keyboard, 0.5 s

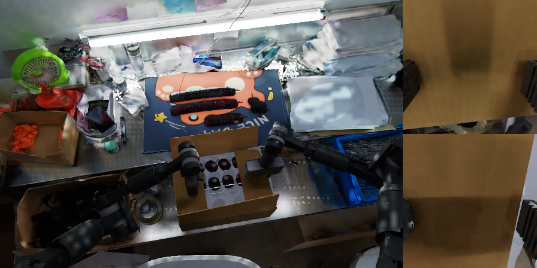R 222 1137 405, -1 100 1, 99 1 15, 73. L -56 1129 361, 2 99 -14, 16 -14 -98, 73. Camera 1314, -1 88 47, 100 2 0

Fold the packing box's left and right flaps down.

R> a3 f9 x1 L> d4 f10 w1 x1
